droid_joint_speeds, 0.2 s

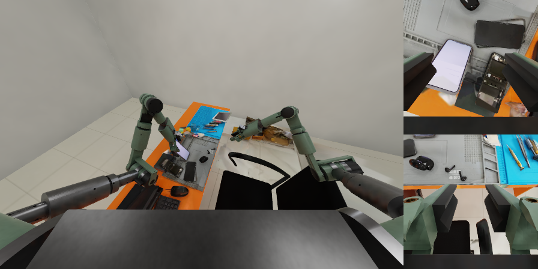R joints 130 -66 -92 -87 63 94 -39, 624 -211 178, 24 58 -78, 93 -36 3, 31. L joints 37 110 -84 -93 -18 132 43, 540 147 188, 2 -26 -97, -100 0 -2, 70. Torso joints 688. Base. Camera 104 -1 753, 69 1 -73, 0 -100 -1

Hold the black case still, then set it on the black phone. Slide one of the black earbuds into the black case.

[0.15, -0.29, -0.13, 0.82, 0.18, -0.43, -0.84, 0.56, -0.21, -0.11, 0.54, 0.82, -0.59, -0.49, 0.75, 0.07, 0.000, 0.000, 0.000, 0.00]
